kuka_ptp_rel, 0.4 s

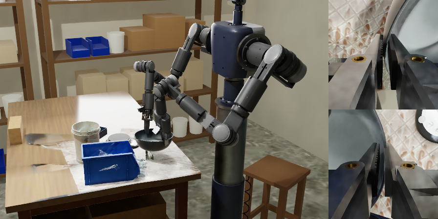R joints -68 85 70 -111 28 112 29, 434 -111 107, 17 32 -93, 10 -95 -30, 5. L joints -125 -86 144 -98 -56 99 -86, 396 75 119, -23 -38 -90, 33 -90 30, 5. Camera 973 1687 908, -31 -89 -34, -94 33 0

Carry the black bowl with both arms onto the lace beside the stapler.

R: PTP_REL {A1 1.18, A2 -0.80, A3 -6.33, A4 -0.07, A5 0.45, A6 -2.18, A7 7.45}
R: GRIP(0.0)
L: PTP_REL {A1 1.30, A2 2.66, A3 -0.56, A4 -2.45, A5 -1.08, A6 0.61, A7 1.88}
L: GRIP(0.0)
